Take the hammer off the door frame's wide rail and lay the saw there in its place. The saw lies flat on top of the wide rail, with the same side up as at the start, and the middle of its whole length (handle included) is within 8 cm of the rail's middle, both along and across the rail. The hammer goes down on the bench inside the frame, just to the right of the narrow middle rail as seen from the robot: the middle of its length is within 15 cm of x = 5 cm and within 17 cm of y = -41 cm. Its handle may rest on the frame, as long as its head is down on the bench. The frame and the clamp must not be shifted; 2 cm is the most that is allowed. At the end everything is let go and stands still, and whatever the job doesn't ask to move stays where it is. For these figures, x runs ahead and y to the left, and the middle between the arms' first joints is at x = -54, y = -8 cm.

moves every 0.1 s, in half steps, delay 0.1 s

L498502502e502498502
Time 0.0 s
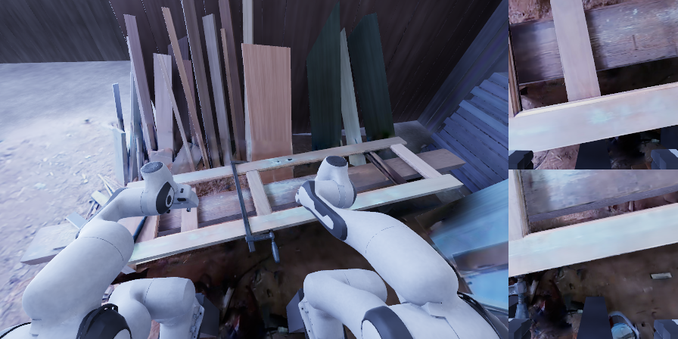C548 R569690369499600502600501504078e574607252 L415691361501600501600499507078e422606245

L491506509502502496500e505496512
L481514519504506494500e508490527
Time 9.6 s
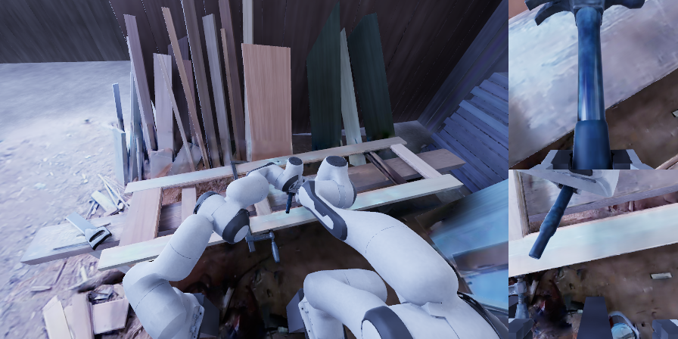C548 R569690369499600502600501504078e574607252 L553740419505600502596495473024e471654335

L500538502
L500534504
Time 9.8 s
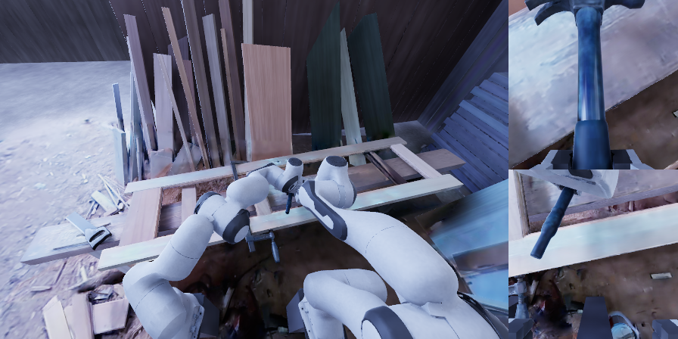C548 R569690369499600502600501504078e574607252 L553744419505600502596496473024e472655335

L502520504
L502512502
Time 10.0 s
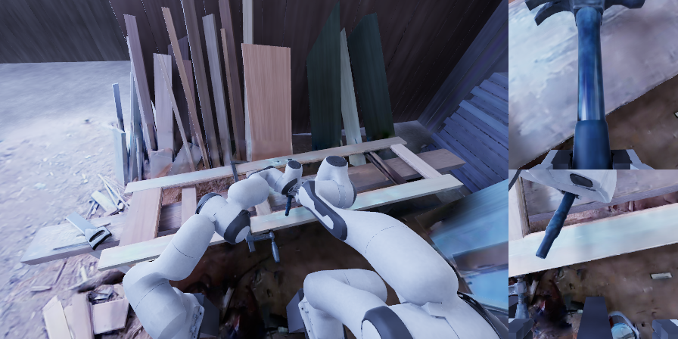C548 R569690369499600502600501504078e574607252 L553746419505600503596495473024e472657336

L500518502
L500520502
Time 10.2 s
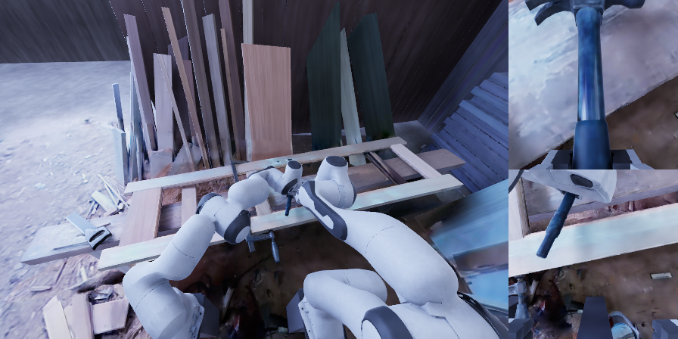C548 R569690369499600502600501504078e574607252 L553748419505600502596496473024e472658336

L502514502
L502512502
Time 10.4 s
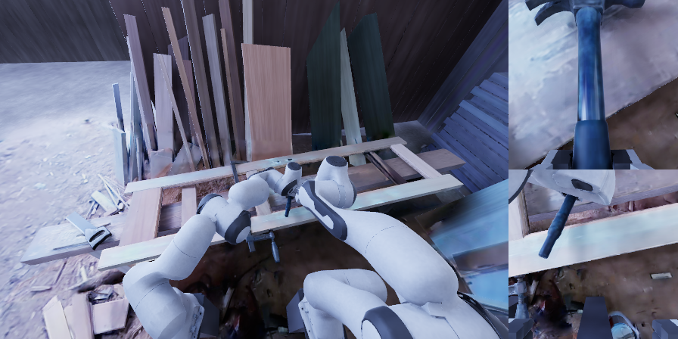C548 R569690369499600502600501504078e574607252 L553750419505600502596495473024e472658336

L502514502
L502510502
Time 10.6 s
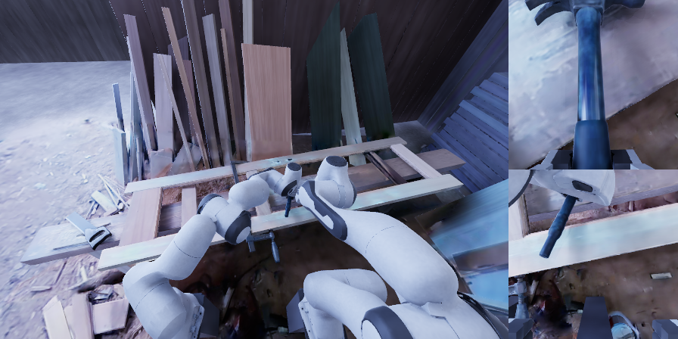C548 R569690369499600502600501504078e574607252 L553751419505600502596495473024e472659336

L500504502
hold
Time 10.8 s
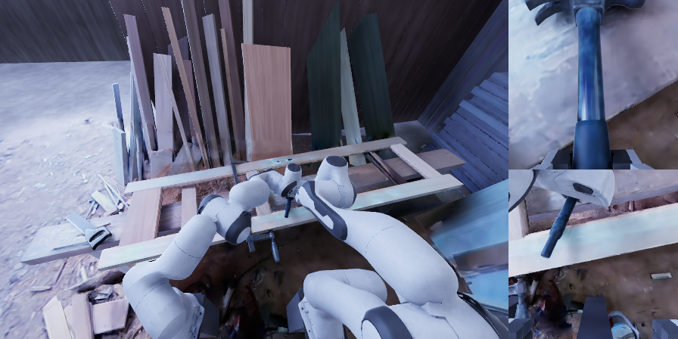C548 R569690369499600502600501504078e574607252 L553752419505600502596495473024e472660336

hold
hold
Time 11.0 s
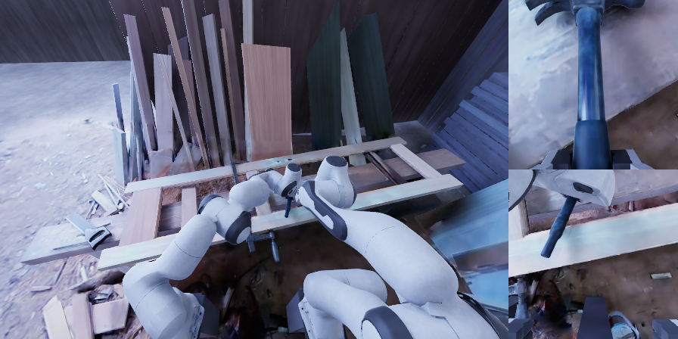C548 R569690369499600502600501504078e574607252 L553751419505600503596495473024e472660336

hold
L500500500502500500531
L500500500502500500531
L500500500500500500529
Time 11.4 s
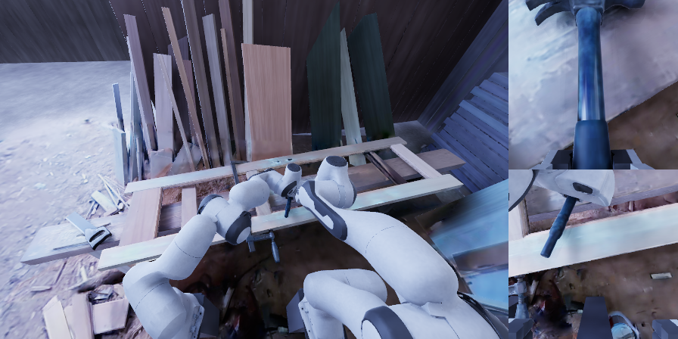C548 R569690369499600502600501504078e574607252 L554751419506600504596495472046e473659336

L498508498498498502508
L500508500
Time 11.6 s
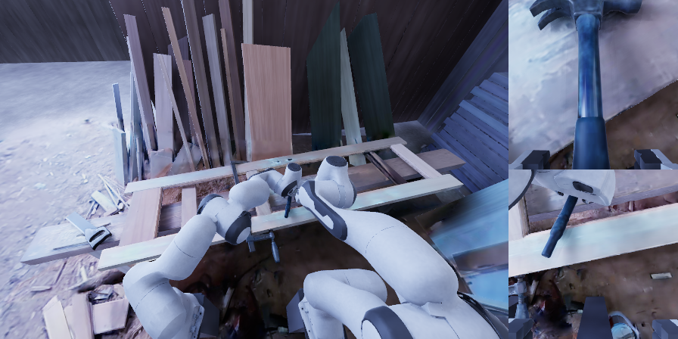C548 R569690369499600502600501504078e574607252 L553751419505600503596496473055e473659336

hold
hold
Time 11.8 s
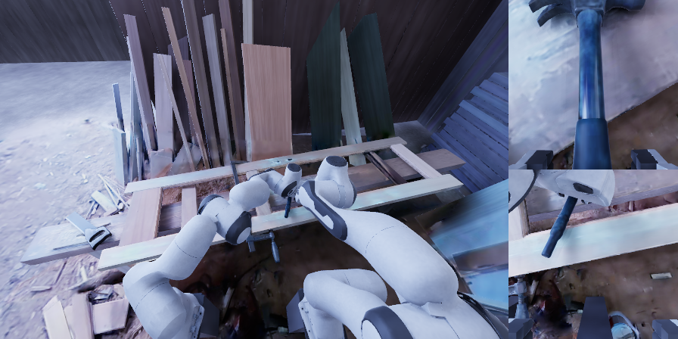C548 R569690369499600502600501504078e574607252 L553751419505600503596496473052e473660336

hold
hold
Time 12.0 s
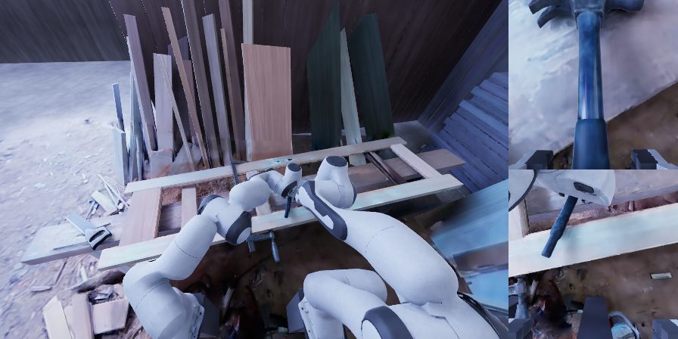C548 R569690369499600502600501504078e574607252 L553751419505600503596496473052e473660336

L498478500
L498454500
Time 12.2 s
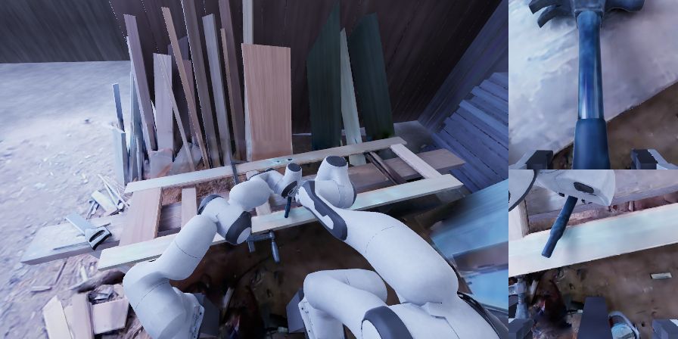C548 R569690369499600502600501504078e574607252 L553751419505600503596496473052e472659336

L494434498
L490434497
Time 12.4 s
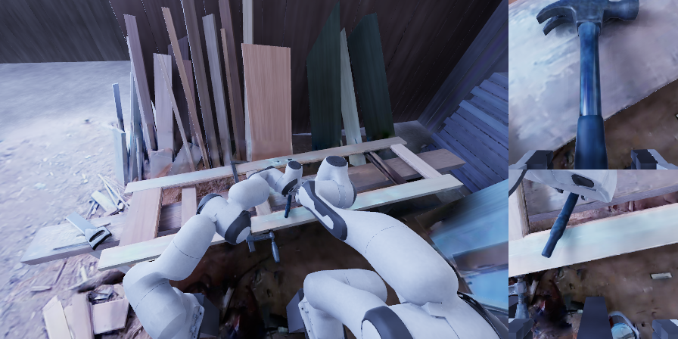C548 R569690369499600502600501504078e574607252 L553743419505600503596496473052e472655335

L484444497
L482444499
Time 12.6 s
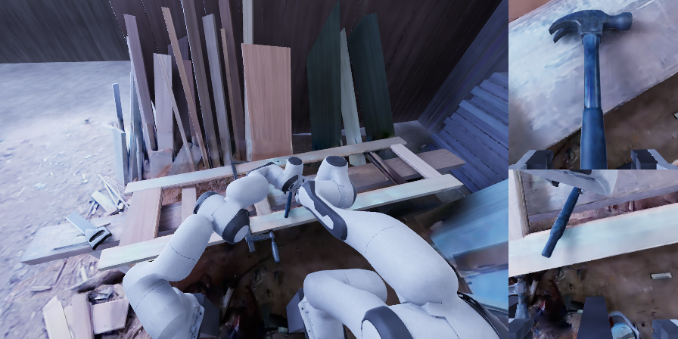C548 R569690369499600502600501504078e574607252 L552737419505600503596496473052e470651334

L480440497
L478438497
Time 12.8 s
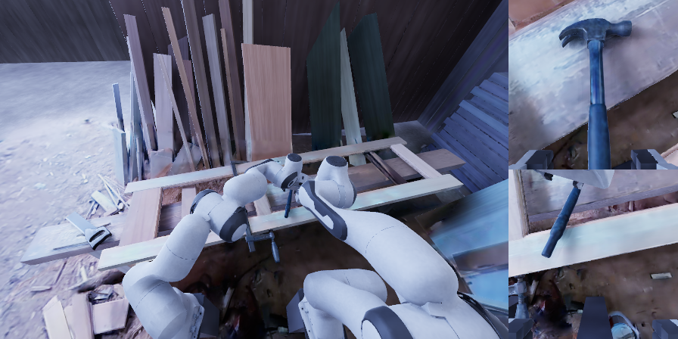C548 R569690369499600502600501504078e574607252 L550731420505600503596496473052e469647333

L486466497
L494494498
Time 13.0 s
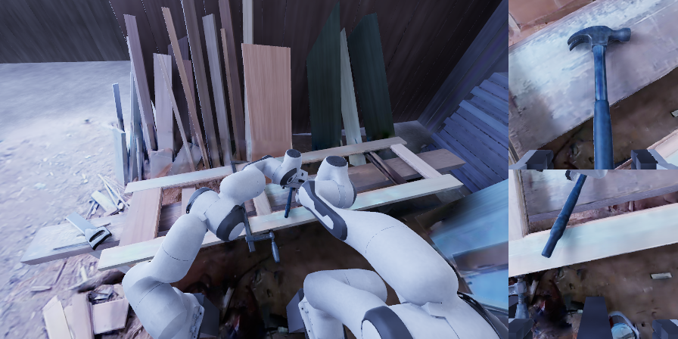C548 R569690369499600502600501504078e574607252 L548725419505600503596496473052e467644333

L502510498
L504506500
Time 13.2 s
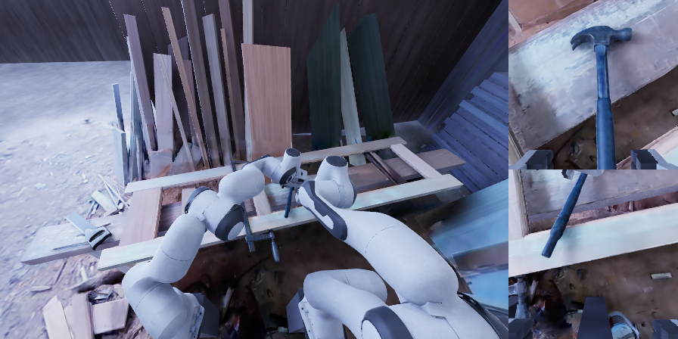C548 R569690369499600502600501504078e574607252 L548727419505600503596496473052e467643332

hold
hold
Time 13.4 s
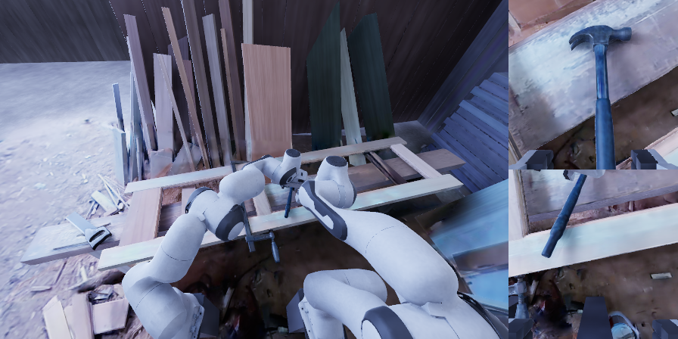C548 R569690369499600502600501504078e574607252 L548726419505600503596496473052e467643333

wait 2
L492500505e496498502
L466500524500492500500e485496509
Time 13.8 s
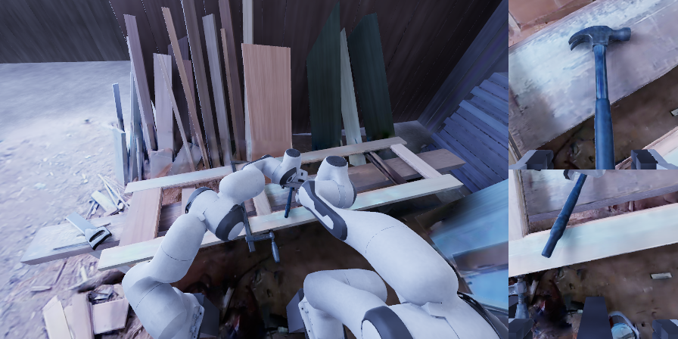C548 R569690369499600502600501504078e574607252 L548726419505600503596496473052e467643333

L429502552500480500500e471492518
L387502575500468500500e456488525
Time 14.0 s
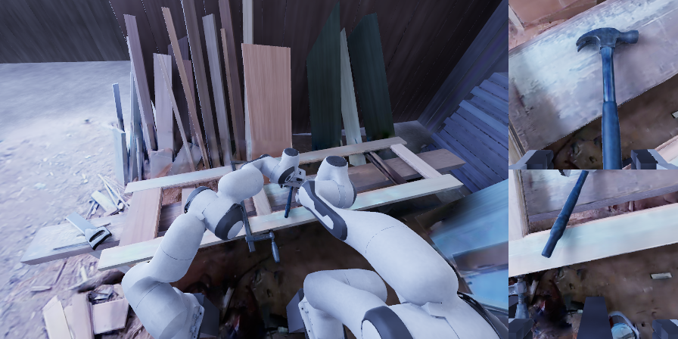C548 R569690369499600502600501504078e574607252 L541727424505600503598496480052e464643335

L354504589500460500500e444486531
L324506593498454500500e432484532
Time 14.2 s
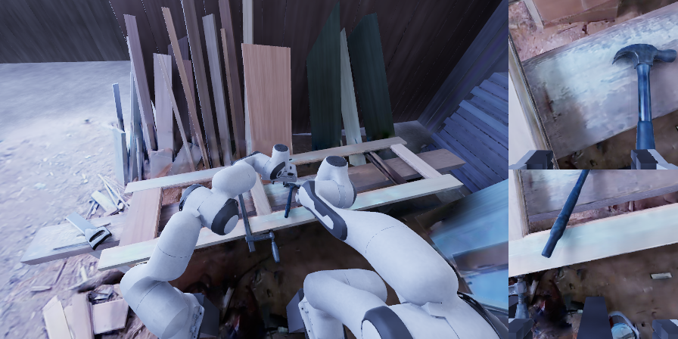C548 R569690369499600502600501504078e574607252 L526727434504600503600496495052e458641338

L292506593498446500500e420482533
L262506589498440502500e408480528
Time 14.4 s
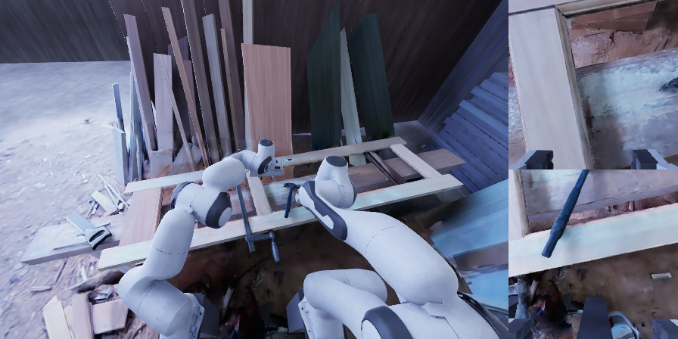C548 R569690369499600502600501504078e574607252 L504728444503600503599497515052e450640341

L237506574498434502500e400478522
L216506554498430502500e393478515
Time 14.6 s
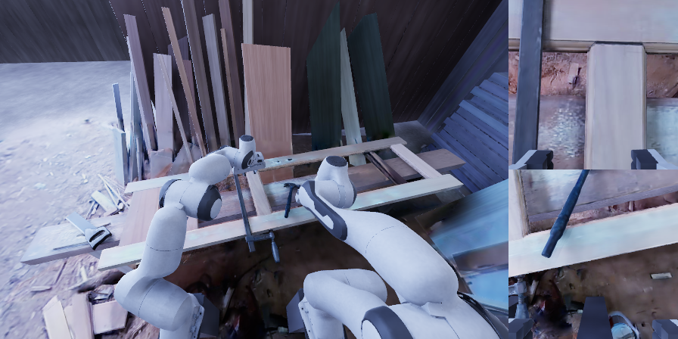C548 R569690369499600502600501504078e574607252 L477728453502600502592498539052e440638344

L197508531498428500500e387476505
L189508503498424500500e384476495
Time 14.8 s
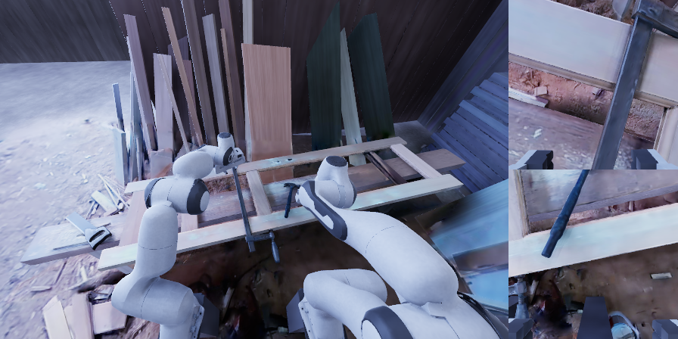C548 R569690369499600502600501504078e574607252 L444729456501600501578499563052e428636345

L187508470496422500500e385476485
L193508439496422502500e386476471
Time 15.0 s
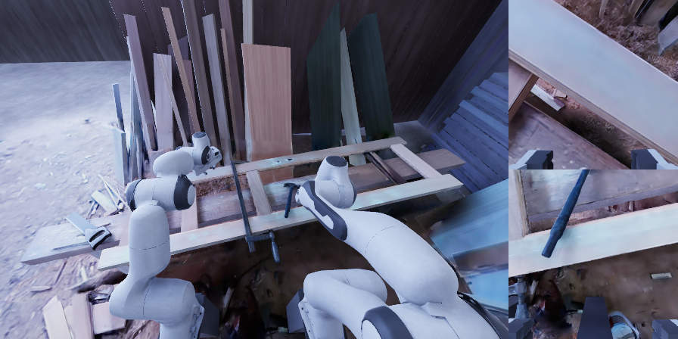C548 R569690369499600502600501504078e574607252 L410730454501600500555500583052e415633343

L201508409498420502500e390476461
L217508382498422502500e397476449
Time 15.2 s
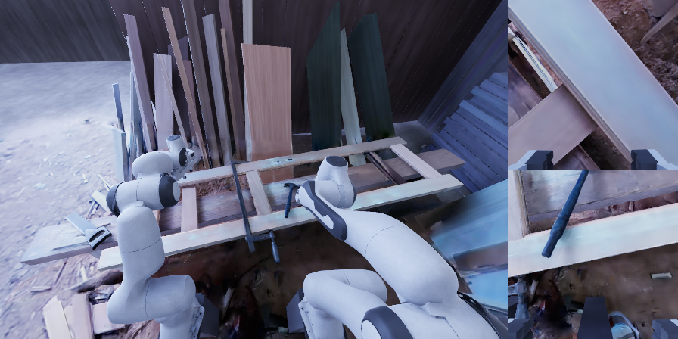C548 R569690369499600502600501504078e574607252 L377731445501600498527501596052e404631339

L240508358498424500500e407476442
L265508343498426500500e416478439
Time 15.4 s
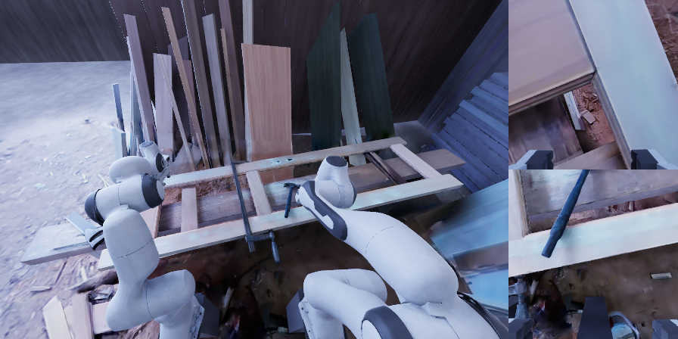C548 R569690369499600502600501504078e574607252 L348732430501600497498503600052e393628334

L292508333498428500500e428480435
L322508327496432500500e438482434
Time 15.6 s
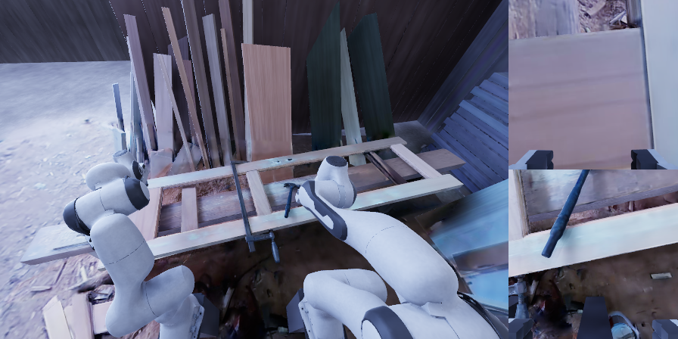C548 R569690369499600502600501504078e574607252 L325733411502600497471504596052e385627327

L350506328498438500500e448482435
L378504336498444500500e460484437
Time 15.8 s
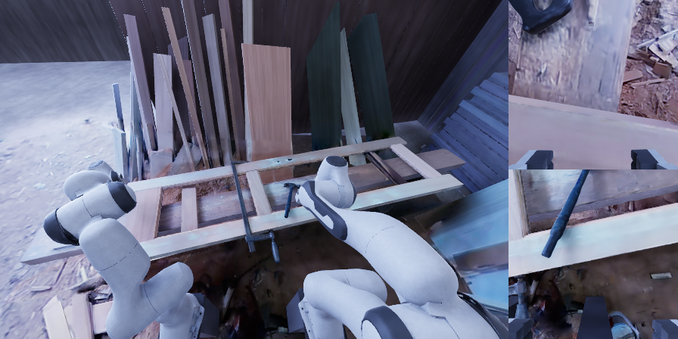C548 R569690369499600502600501504078e574607252 L308733393504600496449505586052e379625320

L405504352498450500500e468486442
L430504373498458500500e477488452
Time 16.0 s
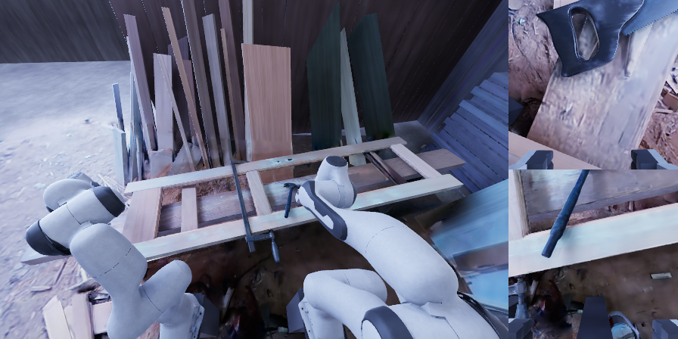C548 R569690369499600502600501504078e574607252 L297734376505600496433506574052e375623314

L450502401498468502500e484490461
L467502426498478502500e490492471
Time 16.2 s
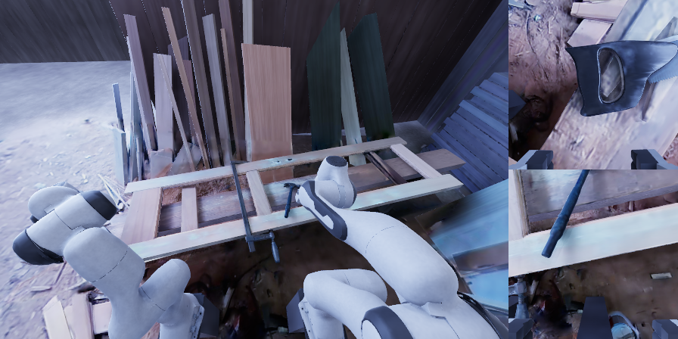C548 R569690369499600502600501504078e574607252 L291734364506600496424507565052e373623310

L482502461500488502500e495496484
L495500488e498498496
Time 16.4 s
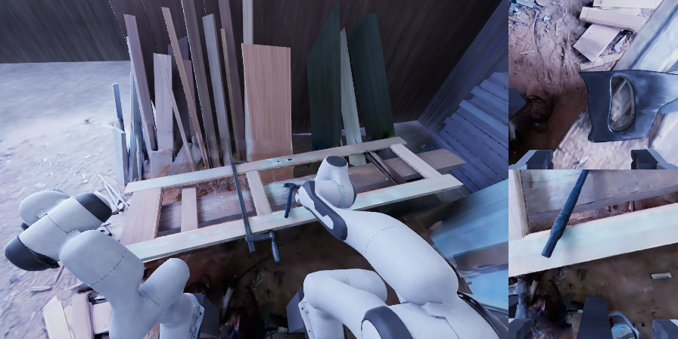C548 R569690369499600502600501504078e574607252 L288734359505600496421507561052e373622307

hold
hold
